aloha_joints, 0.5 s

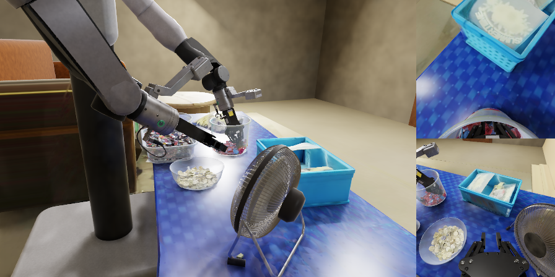R joints -46 59 -19 -92 44 -26 -4, 259 -341 173, 79 24 -56, 28 -96 -2, 22. L joints -41 -4 87 -19 -37 18 -19, 464 -8 36, 25 -33 -91, -85 -52 -5, 15. Camera 60 -903 396, 28 90 -33, 95 -30 0
[-0.723, -0.070, 1.522, -0.333, -0.653, 0.308, -0.327, 0.21, -0.799, 1.023, -0.335, -1.608, 0.774, -0.450, -0.073, 0.31]

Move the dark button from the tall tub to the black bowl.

[-0.725, -0.003, 1.516, -0.461, -0.661, 0.363, -0.293, 0.19, -0.799, 1.023, -0.335, -1.608, 0.774, -0.450, -0.073, 0.30]
